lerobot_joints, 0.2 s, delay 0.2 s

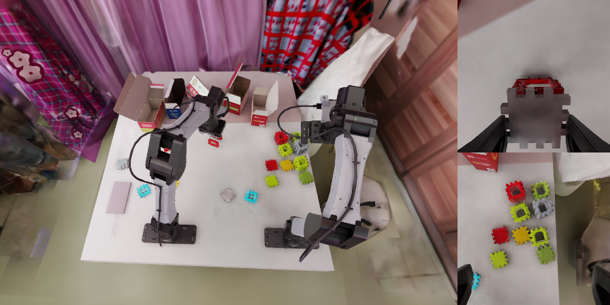R joints -12 78 98 -84 -5 -11, 278 -272 294, 44 1 -90, 2 -100 0, 98. L joints -20 117 96 -58 0 1, 412 84 81, 19 -6 -98, -34 -94 0, 50. Camera -140 3 944, 47 1 -88, 4 -100 0
{"right_j1.pos": -11.8, "right_j2.pos": 78.0, "right_j3.pos": 97.6, "right_j4.pos": -83.8, "right_j5.pos": -5.3, "right_j6.pos": -11.4, "right_grip.pos": 100, "left_j1.pos": -19.7, "left_j2.pos": 116.9, "left_j3.pos": 95.8, "left_j4.pos": -57.7, "left_j5.pos": -0.2, "left_j6.pos": 0.5, "left_grip.pos": 51}

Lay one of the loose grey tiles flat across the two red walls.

{"right_j1.pos": -11.8, "right_j2.pos": 78.0, "right_j3.pos": 97.6, "right_j4.pos": -83.8, "right_j5.pos": -5.3, "right_j6.pos": -11.4, "right_grip.pos": 100, "left_j1.pos": -19.7, "left_j2.pos": 118.0, "left_j3.pos": 95.1, "left_j4.pos": -58.1, "left_j5.pos": -0.2, "left_j6.pos": 0.5, "left_grip.pos": 47}
